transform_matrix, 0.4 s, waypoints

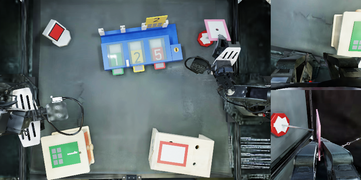R 215 -312 139, 91 0 -42, 42 -1 91, 3. L -46 283 205, -1 0 -100, -98 -20 0, 29. Camera -1 1 853, 5 -2 -100, 0 -100 2
right matrix: 0.003 0.418 0.908 0.215 1.000 -0.007 0.000 -0.312 0.006 0.908 -0.418 0.139; gripper: 0.003
left matrix: 0.201 -0.980 -0.006 -0.046 -0.980 -0.201 0.002 0.283 -0.004 0.005 -1.000 0.205; gripper: 0.029

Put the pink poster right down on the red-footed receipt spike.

right matrix: -0.002 0.418 0.909 0.218 1.000 0.001 0.002 -0.313 0.000 0.909 -0.418 0.131; gripper: 0.000
left matrix: 0.202 -0.979 -0.005 -0.046 -0.979 -0.202 0.004 0.283 -0.004 0.004 -1.000 0.204; gripper: 0.030
